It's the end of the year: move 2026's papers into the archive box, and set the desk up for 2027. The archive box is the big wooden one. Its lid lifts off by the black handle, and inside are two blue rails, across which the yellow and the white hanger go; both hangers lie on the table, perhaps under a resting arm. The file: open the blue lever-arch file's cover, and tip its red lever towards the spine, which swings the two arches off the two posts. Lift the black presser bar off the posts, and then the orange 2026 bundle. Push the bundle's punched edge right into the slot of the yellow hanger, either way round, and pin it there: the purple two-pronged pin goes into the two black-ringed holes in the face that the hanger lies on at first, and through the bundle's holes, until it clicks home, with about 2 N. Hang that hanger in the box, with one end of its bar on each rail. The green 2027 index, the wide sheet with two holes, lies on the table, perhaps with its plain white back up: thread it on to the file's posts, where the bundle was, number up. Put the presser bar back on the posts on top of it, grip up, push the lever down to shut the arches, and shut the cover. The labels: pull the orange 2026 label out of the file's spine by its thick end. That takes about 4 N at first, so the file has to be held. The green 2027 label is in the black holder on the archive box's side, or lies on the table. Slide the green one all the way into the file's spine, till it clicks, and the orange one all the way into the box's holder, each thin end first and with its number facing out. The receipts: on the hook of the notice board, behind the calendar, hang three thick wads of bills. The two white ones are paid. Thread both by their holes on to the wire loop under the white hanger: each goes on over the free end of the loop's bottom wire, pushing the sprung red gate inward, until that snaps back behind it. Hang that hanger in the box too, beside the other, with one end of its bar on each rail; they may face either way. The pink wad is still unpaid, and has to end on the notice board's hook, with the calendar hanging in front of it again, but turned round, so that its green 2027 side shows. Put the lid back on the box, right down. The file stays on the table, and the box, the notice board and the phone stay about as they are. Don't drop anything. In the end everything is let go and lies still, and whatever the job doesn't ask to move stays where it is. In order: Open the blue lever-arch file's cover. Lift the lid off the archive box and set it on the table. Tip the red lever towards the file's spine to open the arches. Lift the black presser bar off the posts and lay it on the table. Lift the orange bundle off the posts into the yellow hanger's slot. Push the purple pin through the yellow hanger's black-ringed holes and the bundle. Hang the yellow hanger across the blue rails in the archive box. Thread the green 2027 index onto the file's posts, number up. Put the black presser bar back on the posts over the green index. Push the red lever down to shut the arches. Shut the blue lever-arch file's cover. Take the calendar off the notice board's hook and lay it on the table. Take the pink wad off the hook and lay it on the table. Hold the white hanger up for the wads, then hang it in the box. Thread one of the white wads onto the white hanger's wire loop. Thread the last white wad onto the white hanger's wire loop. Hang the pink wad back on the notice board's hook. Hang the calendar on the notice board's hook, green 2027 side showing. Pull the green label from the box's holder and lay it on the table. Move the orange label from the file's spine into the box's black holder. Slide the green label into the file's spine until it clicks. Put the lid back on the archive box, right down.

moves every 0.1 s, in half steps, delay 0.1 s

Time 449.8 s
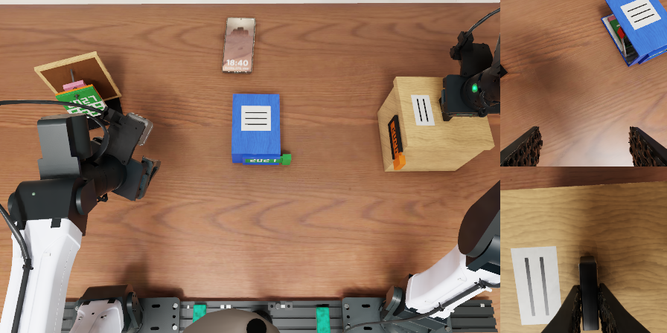C570 R594682344497597524600503499012 L452675318533578553588495453060

R498514498508500491490
R498514498505500495490
R499514496
R500510498
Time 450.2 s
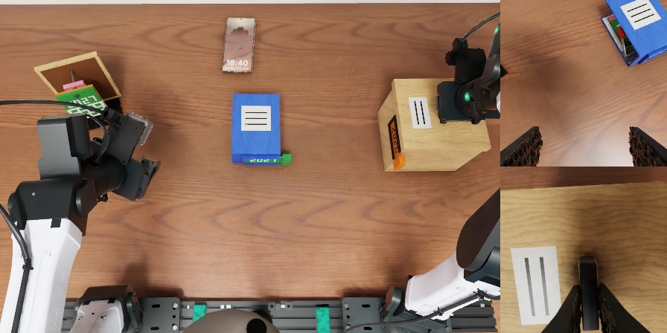C570 R594684344501596529600499499012 L452675318533578553588495453060

R500506498
R500506500
R500506500
R500506498
R500506500
R500506498
R500506498
R500506498
R500506498
R500506500
R500506500
R500506498
R500506498
R500506498498500500520
R500504500498500500520
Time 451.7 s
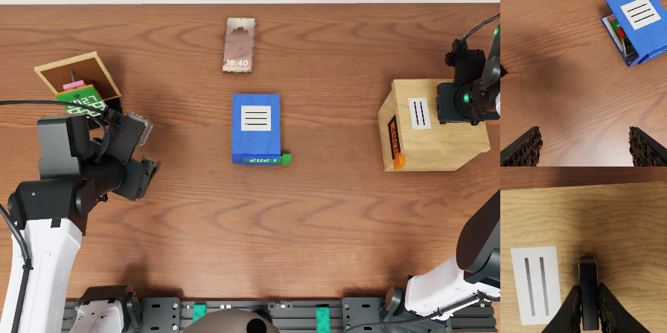C570 R594684344501596529600499499014 L452675318533578553588495453060

R500504500498500500515
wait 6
R502498502
R502496502
R502496502
R502496502
hold
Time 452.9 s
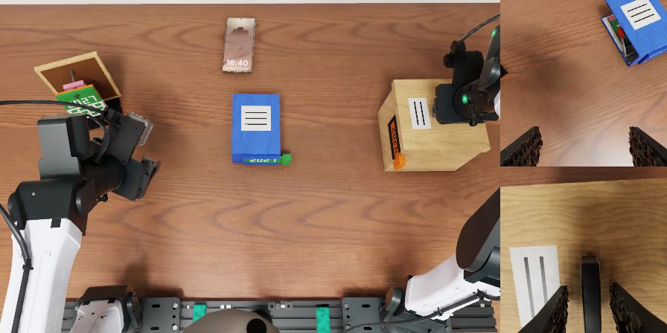C570 R593685343501596529600499499031 L452675318533578553588495453060

hold
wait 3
R501476506504500499500
R502454511506500499500
R506452511507500497500
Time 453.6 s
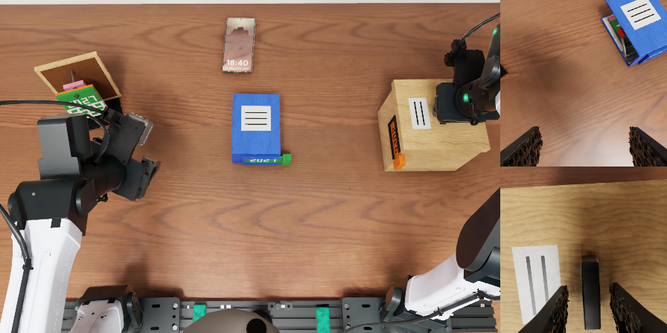C570 R593683344501596529600499499031 L452675318533578553588495453060

R507464507
R509462497498502500500
R513450494
R495454483504500501540
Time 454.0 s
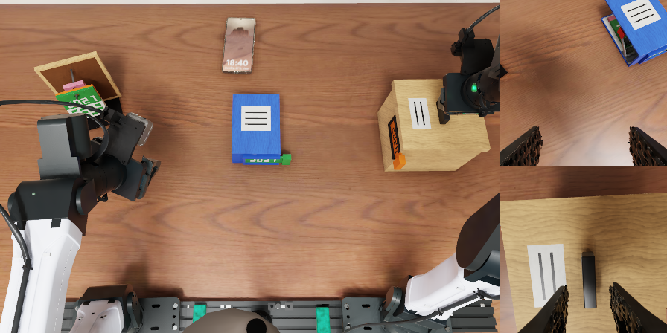C570 R593676344501596529600499499031 L452675318533578553588495453060

R472472463510498500540
R451482439514498502540
R459478451514498500523
R456476450516498501512
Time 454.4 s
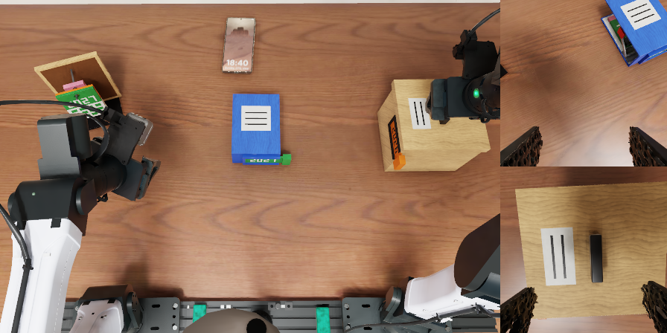C570 R590672339502595532600498500086 L452675318533578553588495453060

R456486446514500502500
R451490439512500504500
R466488460512500504500
R473492469510500504500
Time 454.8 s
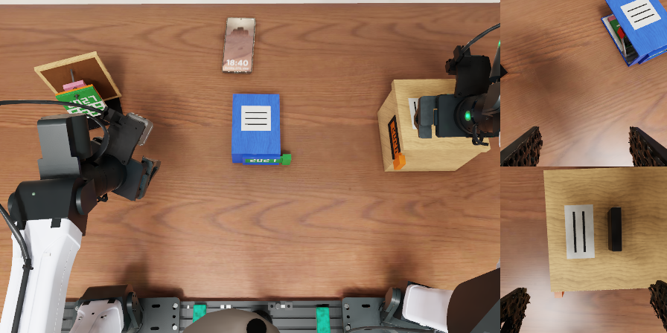C570 R584668331502592538600497500093 L452675318533578553588495453060

R473500469508500503500
R471500467508500503500
R474494471508500503500
R480496476508500503500
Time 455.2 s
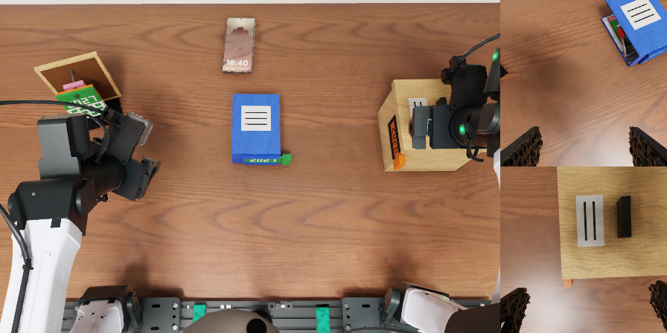C570 R581666327502591542600498500093 L452675318533578553588495453060

R481502479
R481504479
R481504479504500503500
R484504477506500503500
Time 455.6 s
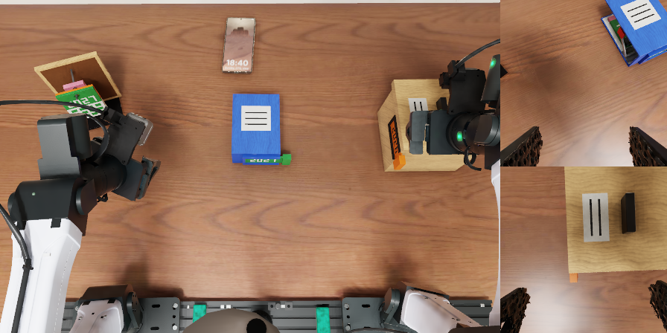C570 R578665325502590544600498500093 L452675318533578553588495453060

R487504480
R490504486
R491508490
R493510491
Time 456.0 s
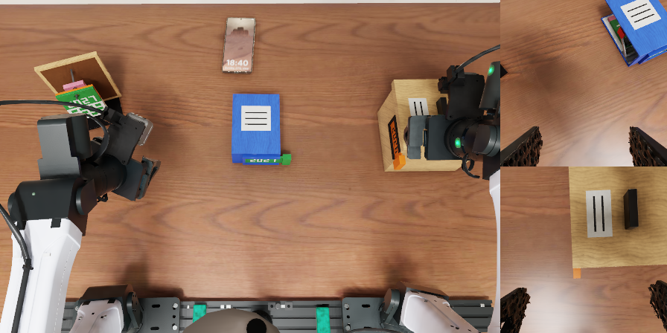C570 R577665323502589545600498500093 L452675318533578553588495453060

R493508493
R493506493
R495504495
R496502497
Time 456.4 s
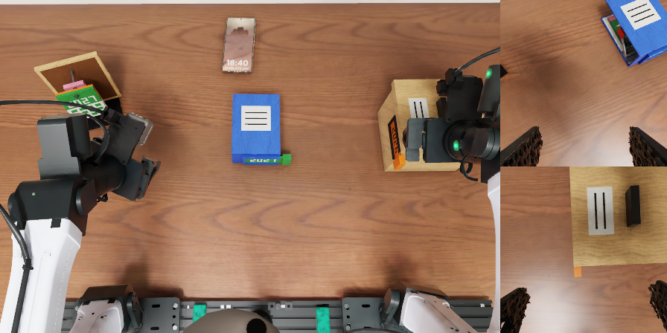C570 R577665322502589545600498500093 L452675318533578553588495453060

R496502499
hold
hold
hold
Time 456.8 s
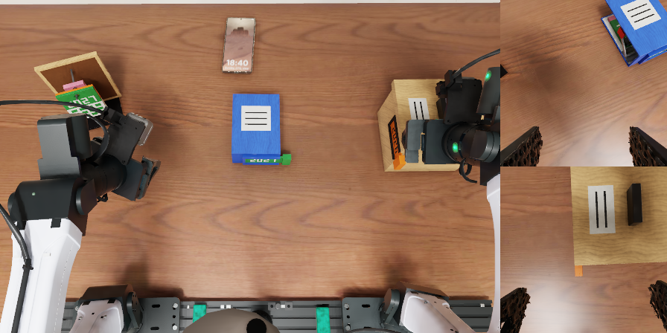C570 R577666322501589546600499500093 L452675318533578553588495453060

hold
hold
hold
hold
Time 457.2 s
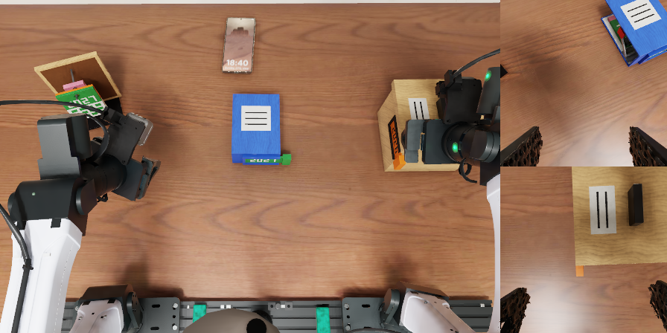C570 R576666322501589546600499500093 L452675318533578553588495453060

hold
hold
hold
hold
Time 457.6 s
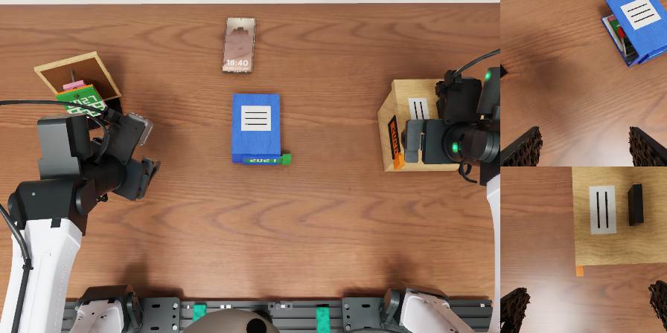C570 R576666322501589546600499500093 L452675318533578553588495453060

hold
hold
hold
hold
